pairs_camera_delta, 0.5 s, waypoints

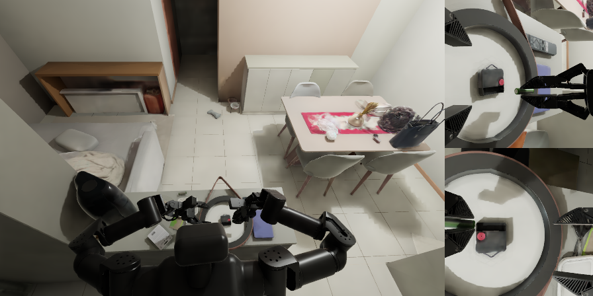R 72 395 1061, -41 64 65, -14 -75 65, 14. L -73 374 1070, 76 34 55, 9 78 -62, 79. Camera 1149, 2 -65 -76

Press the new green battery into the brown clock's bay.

R: position x=+0 y=+1 z=+0 rotation rx=+0.0 ry=+0.1 rz=+0.0 grip=-14 | L: position x=+75 y=+39 z=+33 rotation rx=-1.2 ry=+2.5 rz=-4.6 grip=-1
